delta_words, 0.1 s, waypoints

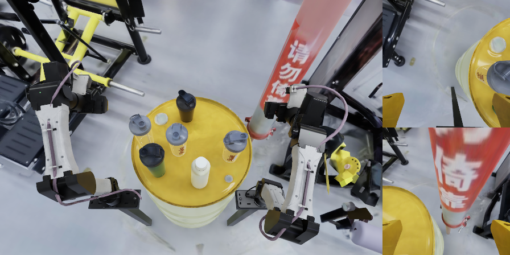R 338 673 474, 0 54 84, 100 1 -1, 94. L -374 667 467, -1 88 47, 100 2 0, 94. Camera 986, 0 87 49, 100 0 0

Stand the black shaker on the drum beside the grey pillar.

R left 12 down 3 away 4 close 5
